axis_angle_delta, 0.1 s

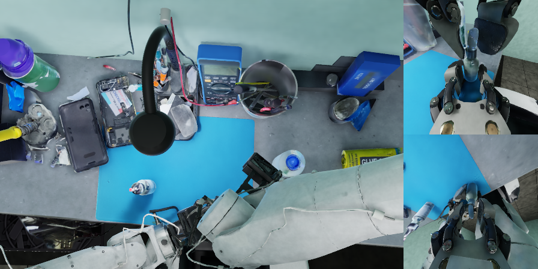R 212 -17 89, 1 1 -100, -63 -78 -1, 31. L 214 -19 35, 40 -91 -9, -91 -41 2, 31. Camera 290 1 890, 11 6 -99, 1 -100 -6

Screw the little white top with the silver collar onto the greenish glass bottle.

right position: 0.1 -0.1 0.0; rotation: 0.00 -0.02 1.00 27.3; gripper: 3.1
left position: 0.0 0.0 0.0; rotation: 0.91 0.21 0.37 0.1; gripper: 0.0
